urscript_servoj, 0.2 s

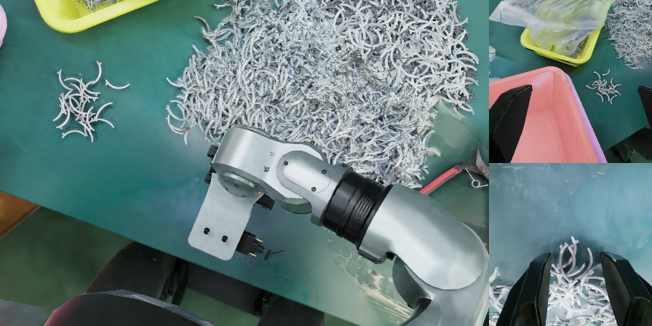R joints -83 -22 84 3 -15 -9 76, 178 18 13, -17 1 -98, 5 100 0, 36. L joints 55 65 96 -6 -50 45 -81, 147 353 259, 72 -37 -59, -45 -90 2, 82. Camera 172 3 743, 5 3 -100, 38 -92 0
servoj([-1.4429, -0.3836, 1.4683, 0.0591, -0.2642, -0.1548, 1.3188]) # right
rq_move(142) # right
servoj([0.9578, 1.1386, 1.6770, -0.0993, -0.8668, 0.7924, -1.4116]) # left
rq_move(0) # left

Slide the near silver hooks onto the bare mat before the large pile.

servoj([-1.4365, -0.3753, 1.4789, 0.0740, -0.2662, -0.1598, 1.3174]) # right
rq_move(255) # right
